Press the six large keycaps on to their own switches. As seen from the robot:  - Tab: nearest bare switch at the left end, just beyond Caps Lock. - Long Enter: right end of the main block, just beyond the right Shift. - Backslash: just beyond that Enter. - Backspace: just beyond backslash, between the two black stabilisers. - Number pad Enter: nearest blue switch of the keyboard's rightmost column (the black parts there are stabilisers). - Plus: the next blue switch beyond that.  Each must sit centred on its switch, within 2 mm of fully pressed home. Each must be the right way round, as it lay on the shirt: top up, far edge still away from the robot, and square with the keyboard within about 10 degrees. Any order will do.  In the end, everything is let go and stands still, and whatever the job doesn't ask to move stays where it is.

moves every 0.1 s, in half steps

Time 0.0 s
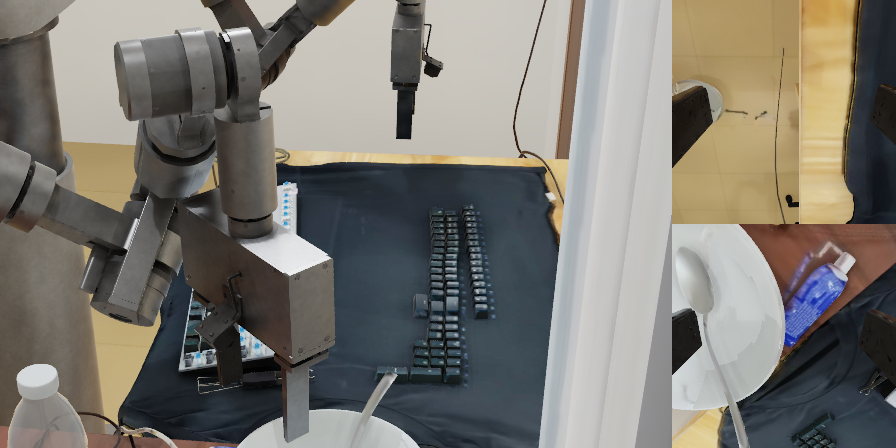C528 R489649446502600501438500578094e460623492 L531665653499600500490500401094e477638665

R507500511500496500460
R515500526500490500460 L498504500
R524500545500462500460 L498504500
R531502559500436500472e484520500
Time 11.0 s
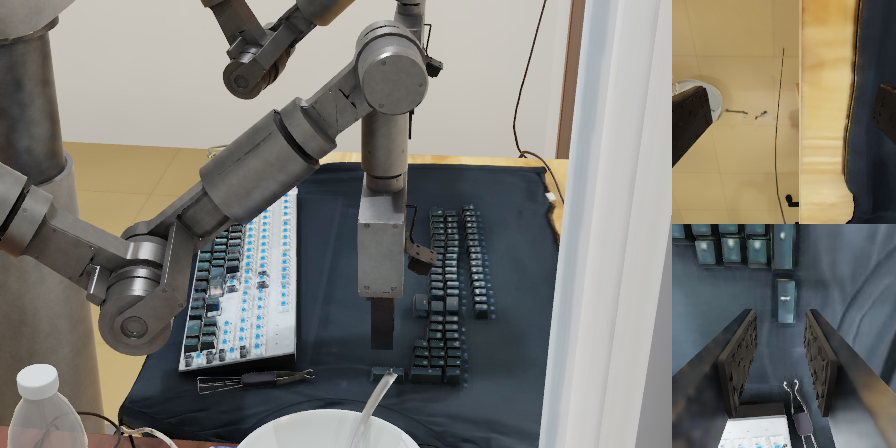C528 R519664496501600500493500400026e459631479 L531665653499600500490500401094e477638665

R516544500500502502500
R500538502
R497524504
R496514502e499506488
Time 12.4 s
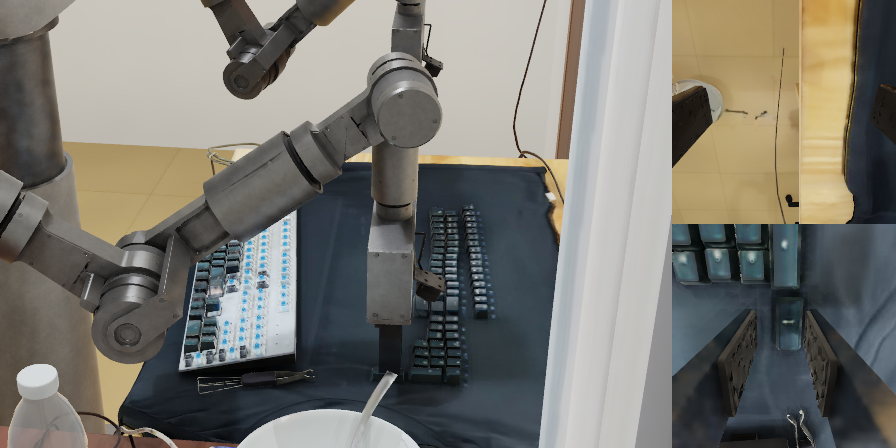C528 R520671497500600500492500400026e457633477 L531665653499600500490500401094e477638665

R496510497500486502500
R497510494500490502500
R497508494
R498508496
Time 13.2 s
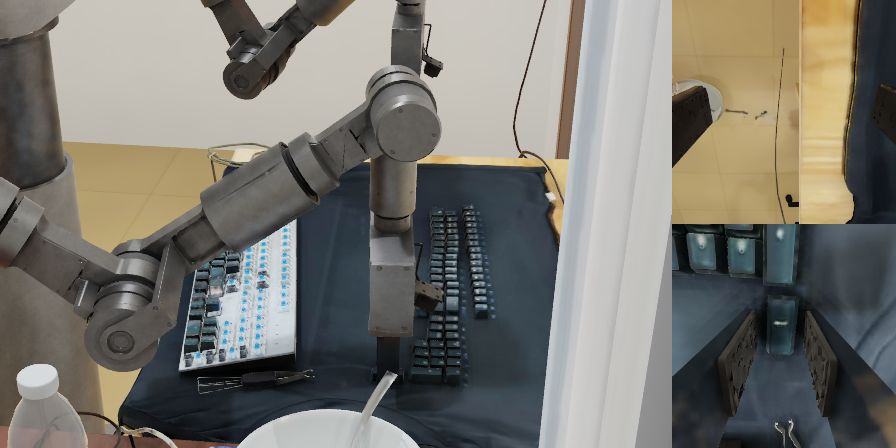C528 R519674495500600500498500400025e456634476 L531665653499600500490500401094e477638665

R500502500498500500495
R498502500498500500494
R498500500500500500494e501502488
R500500500500500500494e503500488
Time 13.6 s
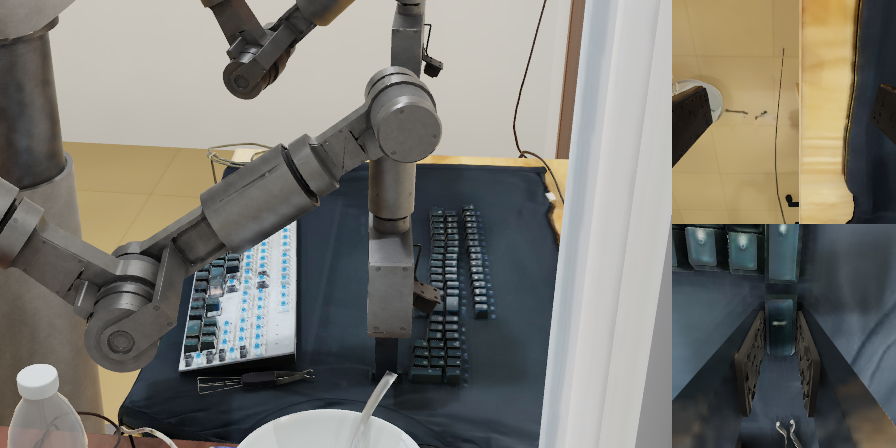C528 R519675496500600500498500400016e456634475 L531665653499600500490500401094e477638665

R502500498500500500494
R500500500500500500494
R500500500500500500495
R498490502500500500495
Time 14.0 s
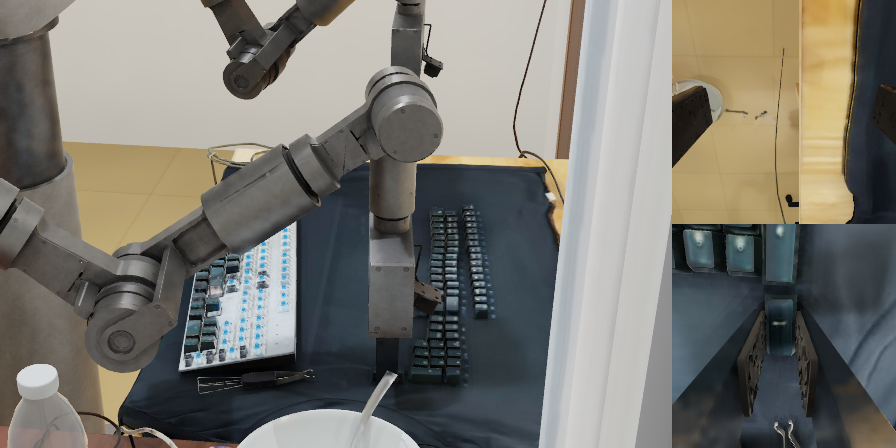C528 R519674495499600500498500400016e457634474 L531665653499600500490500401094e477638665

R497480504500500500507
R495466505500500498500
R492458503
R456454503501496496500
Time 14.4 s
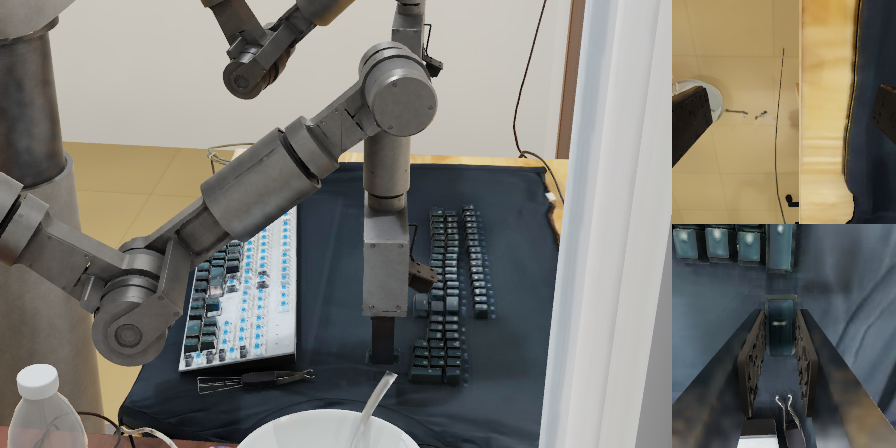C528 R516667496501600500498500400016e457633474 L531665653499600500490500401094e477638665

R422454502501496494500
R394474503499496494500
R382488506499496492500
R376496507501496494500
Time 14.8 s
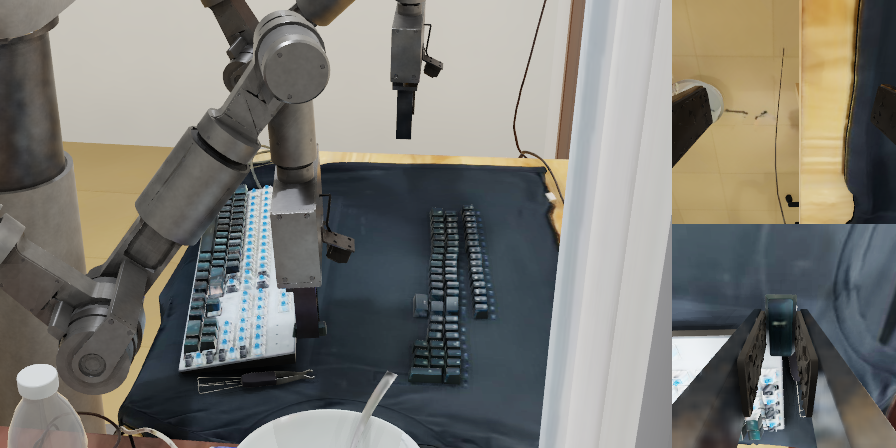C528 R494661497507600500501500400016e447641475 L531665653499600500490500401094e477638665

R378498507501496494500
R378500507499496494500
R378502509499496494500
R416512506
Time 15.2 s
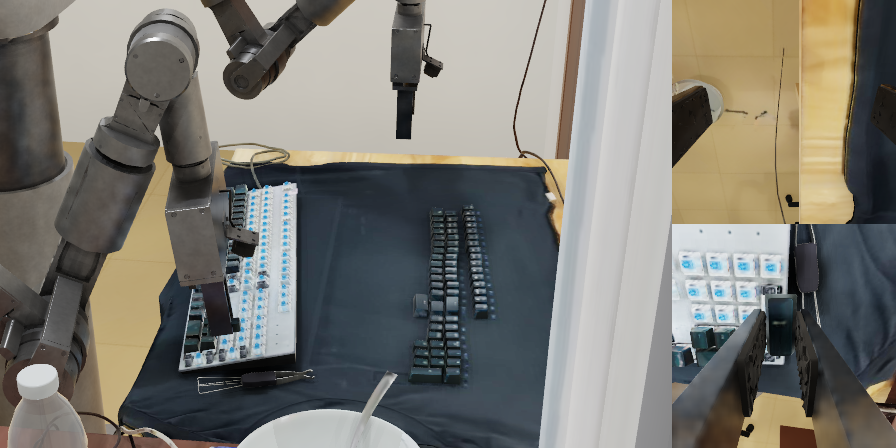C528 R472661498512599499505499400016e432649481 L531665653499600500490500401094e477638665

R433524508504504500500e440526503
R470524502e478520454
R493520495
R500514498
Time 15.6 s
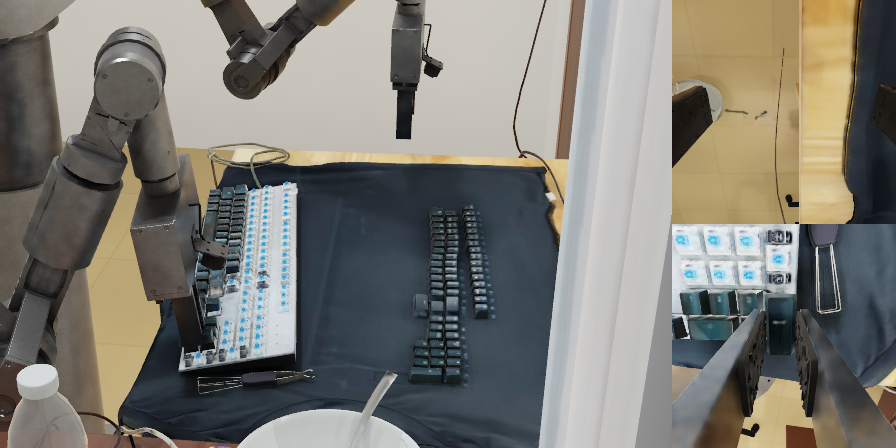C528 R466665499512599501504500400016e425653480 L531665653499600500490500401094e477638665

R498510500
R498506500
R500502500
hold
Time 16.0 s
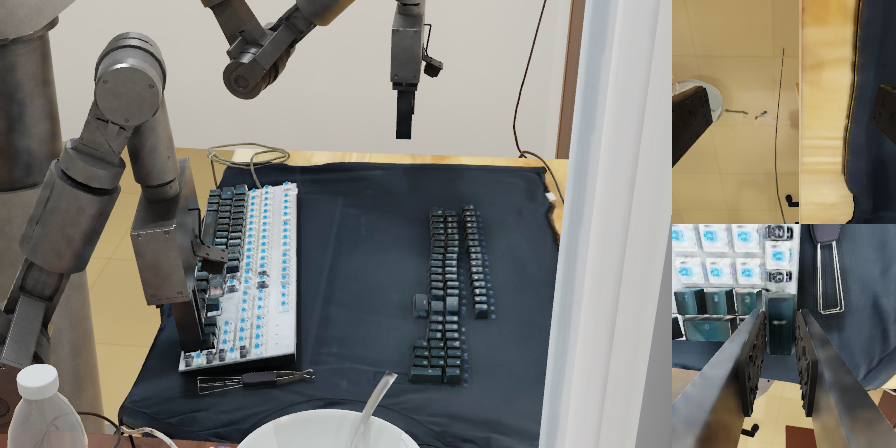C528 R466666499512599501504500400016e423654479 L531665653499600500490500401094e477638665

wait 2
R498502502
R499506504
R500510504
R500512502
R500510500
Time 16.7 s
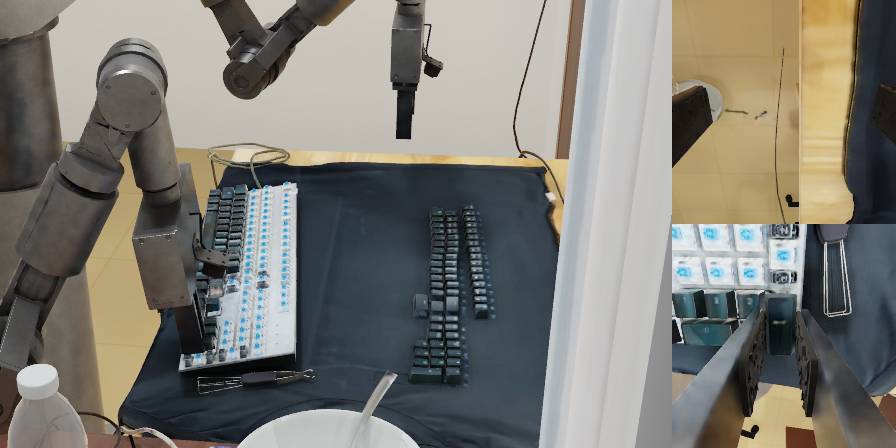C528 R466668499512599501504501400016e421654480 L531665653499600500490500401094e477638665

R500508500
R500504500
R500502500
hold
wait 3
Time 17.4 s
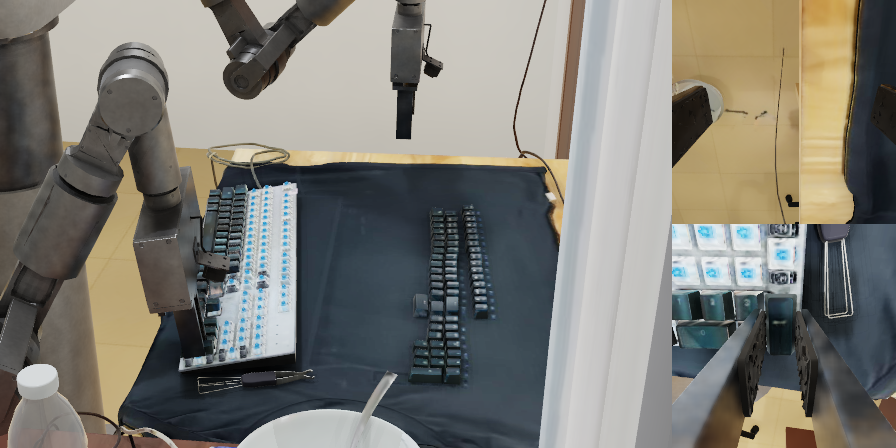C528 R466669499512599501504500400016e421655479 L531665653499600500490500401094e477638665

R500500500500500500514
R500500500498500500507
R498490502
R496480502
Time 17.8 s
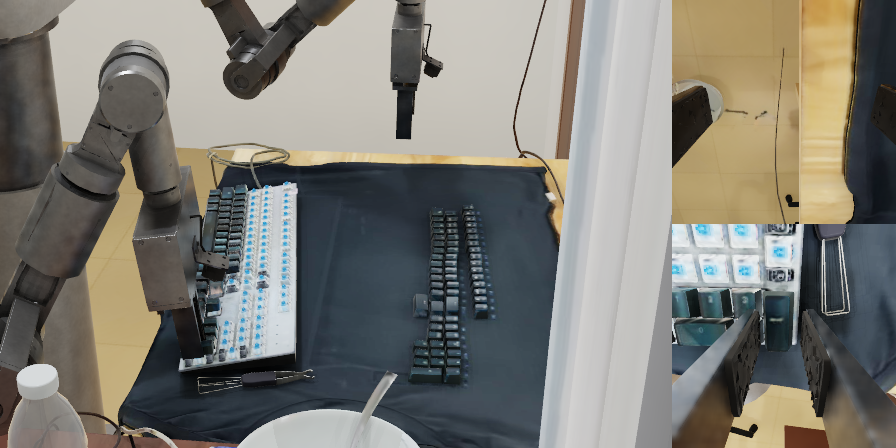C528 R465668499512599500504499400023e421654479 L531665653499600500490500401094e477638665

R500486500500500500483
R504494501500500498483
R502502500
R500506498500500500505
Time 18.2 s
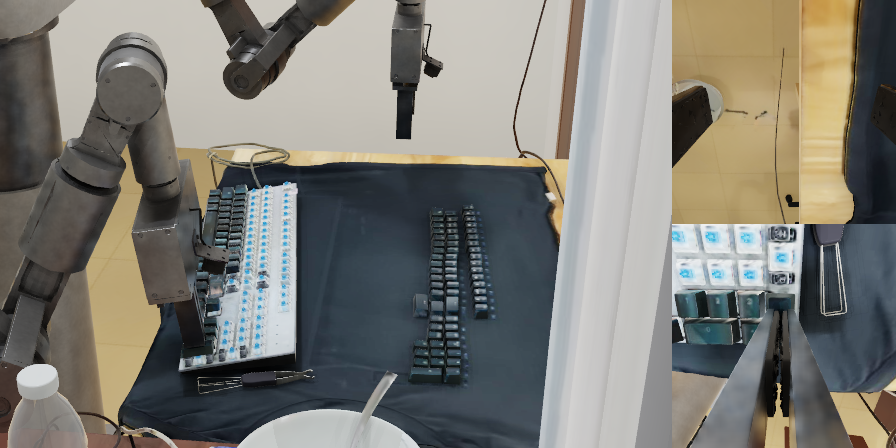C528 R466667499513599500504499400001e423654480 L531665653499600500490500401094e477638665

R500508498500500502505
R502510500500500500505
R502510500500500500505
R500508500500500500505
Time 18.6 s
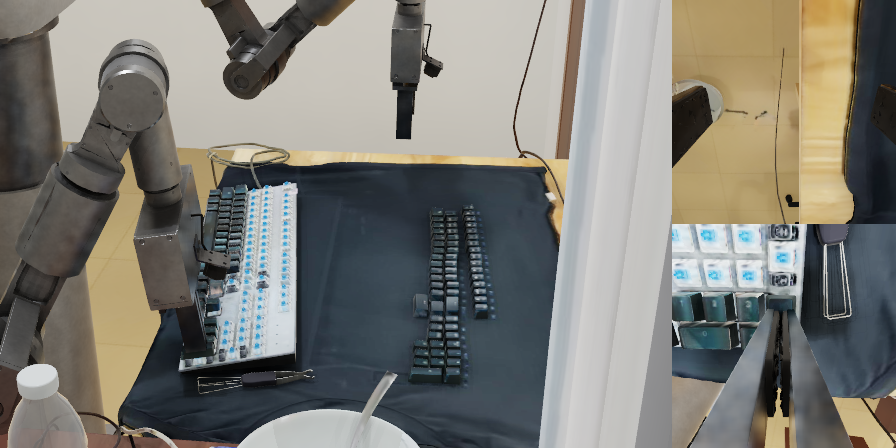C528 R466669499513599500504499400001e421654479 L531665653499600500490500401094e477638665

R500506500500500500505
R500504500500500500505
R500502500500500500505
R500500500500500500505
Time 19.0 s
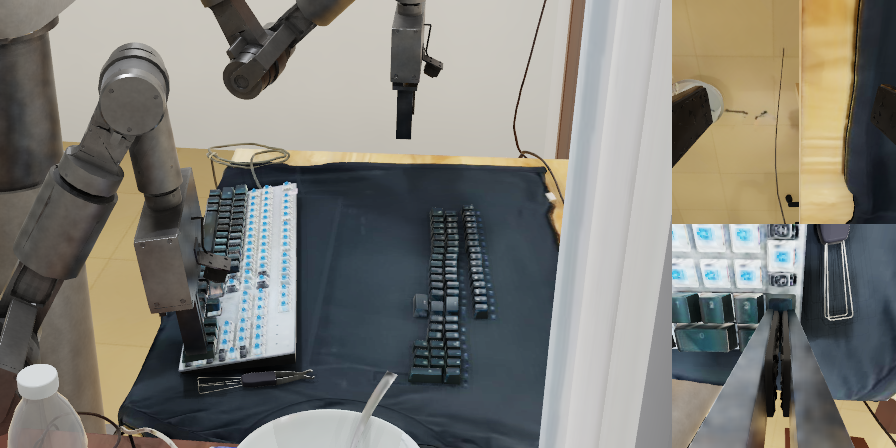C528 R466669499513599500504500400001e421654479 L531665653499600500490500401094e477638665

R500500500500500500505
hold
R504486501
R508474501
R524462499504502501500
R538456499506504503500
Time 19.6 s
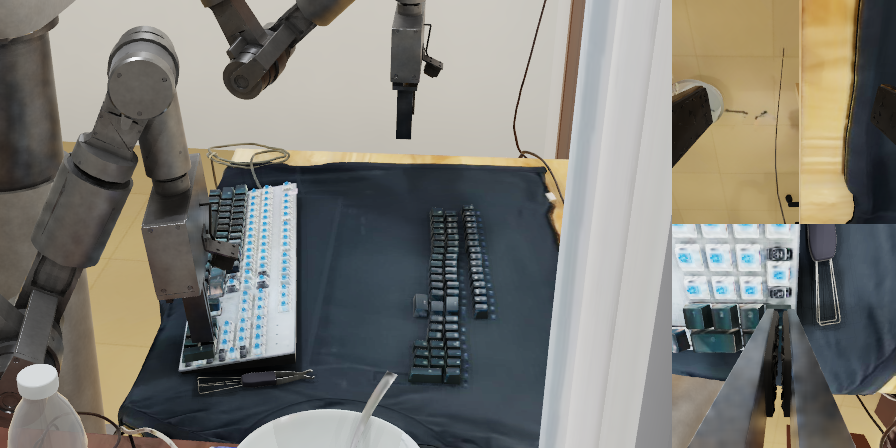C528 R469664499511599501503501400001e428651480 L531665653499600500490500401094e477638665

R574470497506504503520
R600486496509504505520
R608496497509504505505
R606502497508504503500
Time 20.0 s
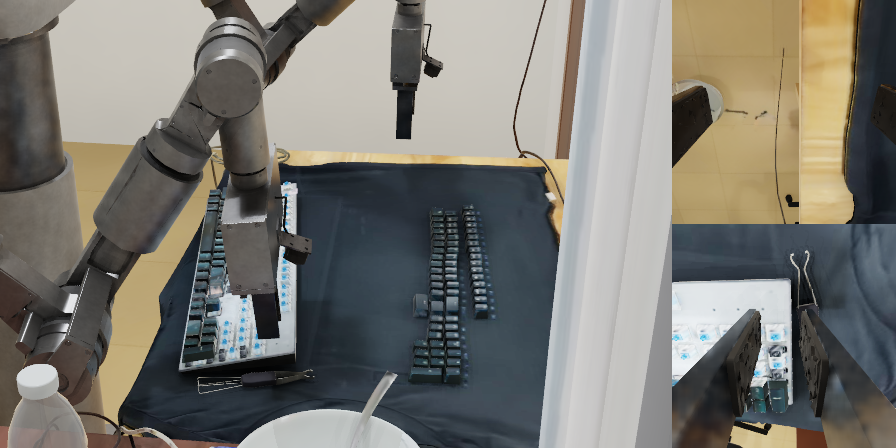C528 R490661498508599507499507400022e441644480 L531665653499600500490500401094e477638665

R606504497508504503500
R606504497509504505500e560460483
R606504495509504505500e562456480
R606504493509504505500
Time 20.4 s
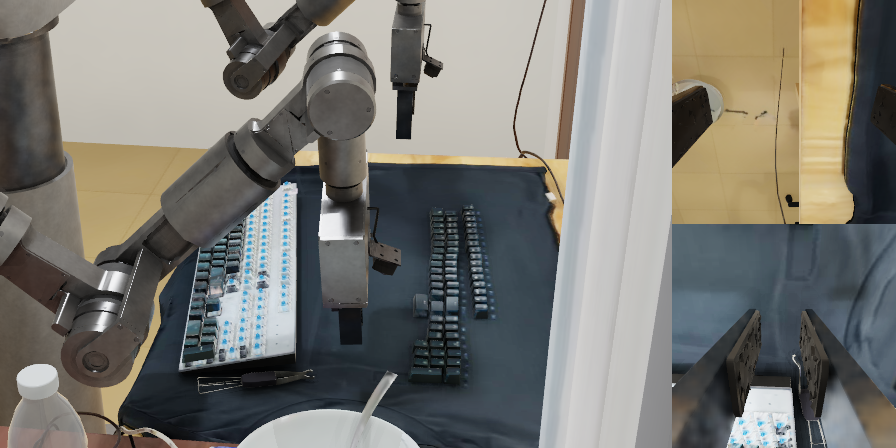C528 R512663498504599513496513401022e453636478 L531665653499600500490500401094e477638665

R606508493509504505500
R606510493509504505500
R574516493504502503500
R544522495504502501500
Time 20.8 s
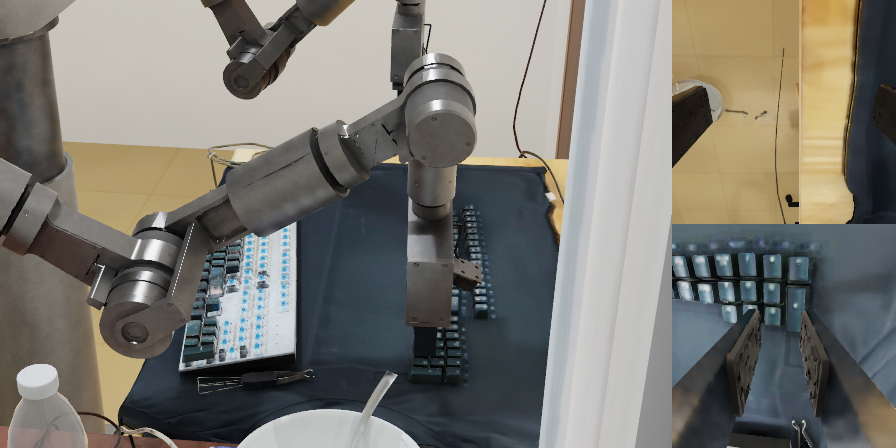C528 R530666496502598518493518402022e462627476 L531665653499600500490500401094e477638665

R516522496
R498520496
R494514499
R498510498
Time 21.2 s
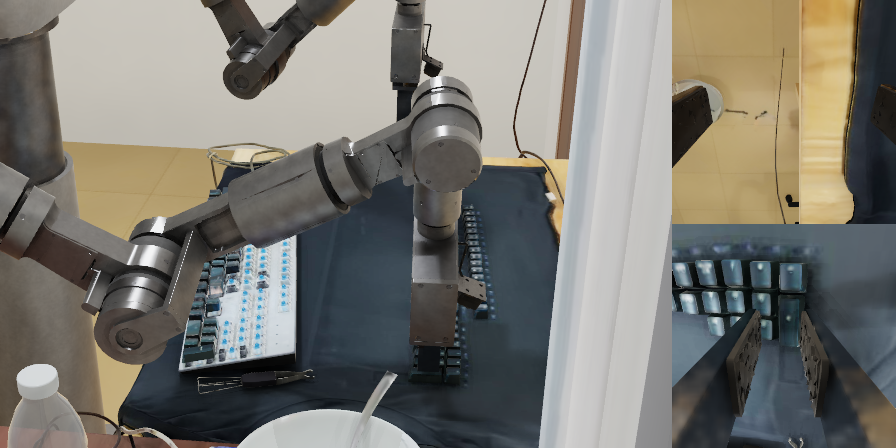C528 R530670496501598519493519402022e462628475 L531665653499600500490500401094e477638665

hold
hold
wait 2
R498504500
R498508498
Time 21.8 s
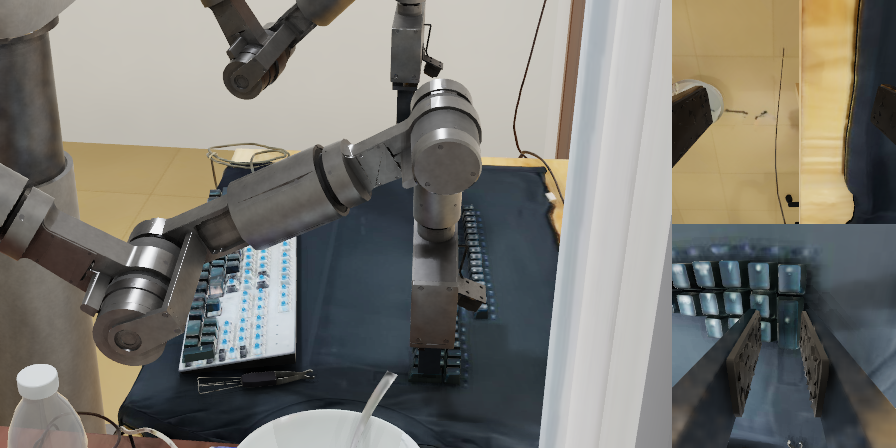C528 R530671496502598519493519402022e461628475 L531665653499600500490500401094e477638665

R498510498
R498510496
R496510497
R496512497
